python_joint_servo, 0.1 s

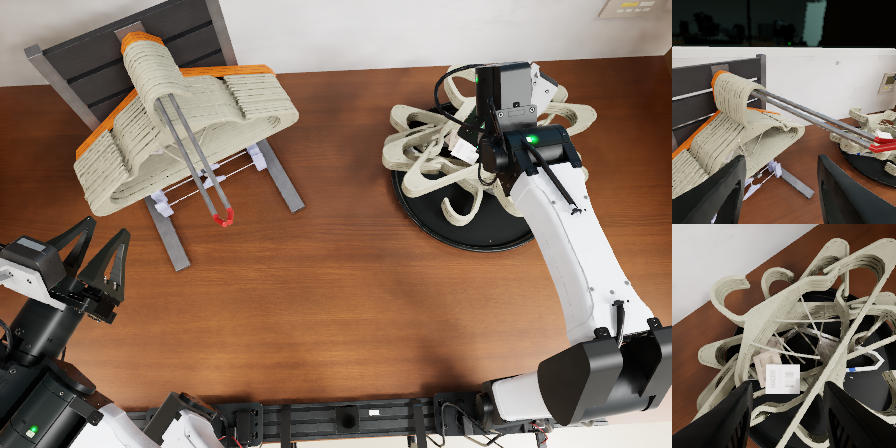R joints 8 93 87 -45 22 38, 432 -260 259, 63 -30 -72, -57 -80 -17, 45. L joints 56 41 54 -29 78 12, 223 279 395, 92 -39 -6, -39 -92 6, 46. Camera 24 13 900, 36 -1 -93, -5 -100 -1
right.servo_j([0.134, 1.618, 1.516, -0.789, 0.383, 0.671])
right.gripper.move(0.045)
left.servo_j([0.973, 0.719, 0.947, -0.506, 1.355, 0.208])
left.gripper.move(0.046)

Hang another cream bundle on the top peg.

right.servo_j([0.011, 1.718, 1.676, -0.954, 0.262, 0.821])
right.gripper.move(0.046)
